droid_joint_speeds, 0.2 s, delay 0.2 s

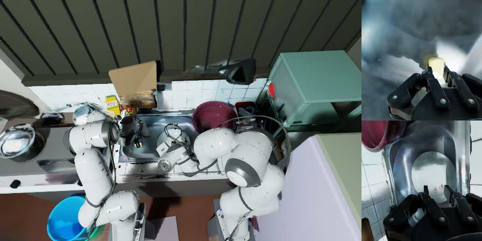R joints 3 8 48 -145 -79 141 37, 371 20 205, 60 -13 -79, -78 13 -62, 40. L joints 14 34 -11 -132 24 165 -131, 501 302 30, 0 0 -100, -93 -36 0, 28. Camera -145 -4 1338, 54 -2 -84, -4 -100 -1

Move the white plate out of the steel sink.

[0.00, 0.00, 0.00, 0.00, 0.00, 0.00, 0.00, 0.55, -0.16, -0.19, -0.21, 0.01, -0.12, -0.23, -0.12, 1.00]
